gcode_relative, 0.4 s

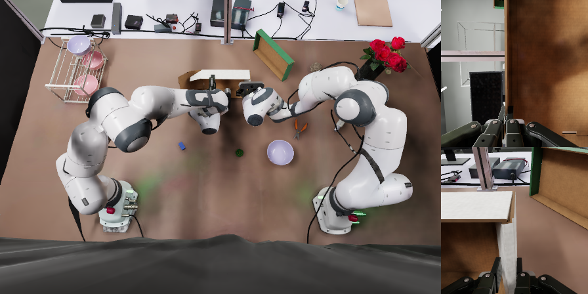R 606 -108 66, 84 4 -54, 5 -100 -1, 21. L 605 79 151, 97 0 -22, -22 0 -97, 4. Camera -147 4 1219, 32 2 -95, 3 -100 -1

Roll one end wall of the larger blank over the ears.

T1 G91 G1 X-0.7 Y-2.4 Z0.0 A-0.2 B0.1 C-0.3 S0.2
T2 G91 G1 X1.2 Y0.0 Z0.3 A-0.1 B-3.3 C0.0 S0.5
